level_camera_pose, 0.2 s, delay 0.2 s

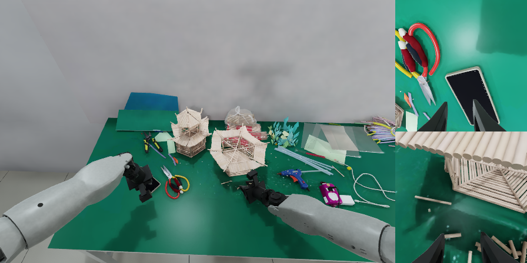R 224 868 459, -42 59 69, 86 2 51, 39. L -224 787 422, 17 97 15, -87 22 -44, 27. Base. Camera 909, 0 73 69, 100 0 0
R556717365458559569586502551039 L444697355517597515413522456027 B500500500

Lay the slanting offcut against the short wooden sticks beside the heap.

R553718366451553569582501558038 L444697355517597515413522456028
